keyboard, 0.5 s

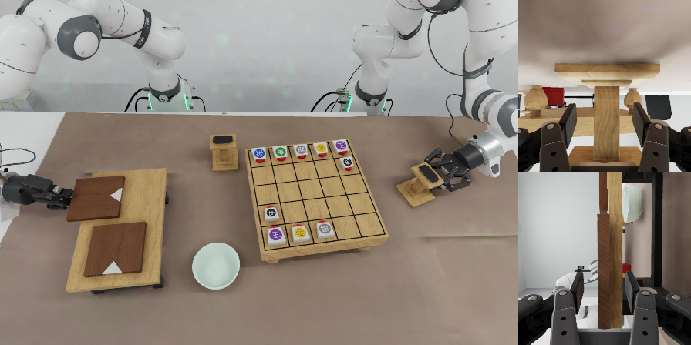R -474 747 455, 99 0 -17, 0 100 1, 45. L 520 827 573, -85 38 -37, 40 1 -91, 58. Camera 873, 1 81 59, 100 -2 0

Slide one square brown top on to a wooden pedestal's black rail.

R> d1 x1 L> a11 f5 s5
